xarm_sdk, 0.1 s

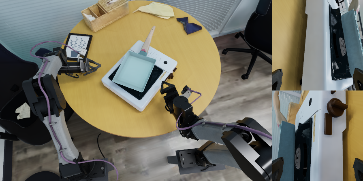R 322 -154 101, 92 15 -37, -30 -35 -89, 89. L 490 193 96, 14 -91 -38, -34 -41 85, 89. Camera 20 17 813, 40 -3 -92, -10 -99 -1
right.set_servo_cartesian([322.5, -153.5, 100.7, -112.4, -16.0, -74.2])
right.set_gripper_position(846)
left.set_servo_cartesian([489.9, 192.6, 95.6, 114.2, -21.7, -0.6])
left.set_gripper_position(846)

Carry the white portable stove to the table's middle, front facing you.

right.set_servo_cartesian([325.3, -155.8, 95.4, -115.0, -15.5, -71.4])
right.set_gripper_position(850)
left.set_servo_cartesian([462.3, 197.1, 93.2, 116.4, -18.6, 1.1])
left.set_gripper_position(848)
